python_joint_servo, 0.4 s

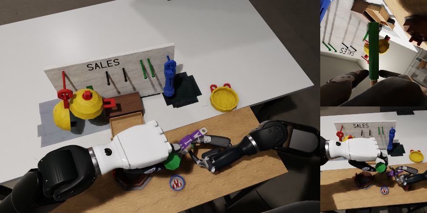R joints -54 -58 68 -12 -137 11 -45, 384 -80 164, 68 69 -23, -70 52 -49, 14, tips -31 90 169, -32 130 175, -32 98 117, -52 101 114, -69 103 109. L joints -65 39 -26 -31 -1 5 -50, 309 2 323, -4 -55 -83, 19 -82 54, 35, tips -7 84 174, -7 139 185, 6 98 122, 25 101 123, 44 103 122. Camera 141 72 862, 48 -13 -87, -25 -97 0
right.servo_j([-0.935, -1.006, 1.186, -0.214, -2.387, 0.194, -0.787])
right.gripper.move(0.014)
right.move_thumb(-0.031, 0.090, 0.169)
right.move_index(-0.032, 0.130, 0.175)
right.move_middle(-0.032, 0.098, 0.117)
right.move_ring(-0.052, 0.101, 0.114)
right.move_little(-0.069, 0.103, 0.109)
left.servo_j([-1.128, 0.684, -0.450, -0.540, -0.021, 0.081, -0.864])
left.gripper.move(0.035)
left.move_thumb(-0.007, 0.084, 0.174)
left.move_index(-0.007, 0.139, 0.185)
left.move_middle(0.006, 0.098, 0.122)
left.move_ring(0.025, 0.101, 0.123)
left.move_little(0.044, 0.103, 0.122)

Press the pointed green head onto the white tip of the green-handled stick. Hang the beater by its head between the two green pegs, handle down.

right.gripper.move(0.000)
left.servo_j([-1.158, 0.618, -0.487, -0.504, 0.014, 0.103, -0.854])
left.gripper.move(0.000)
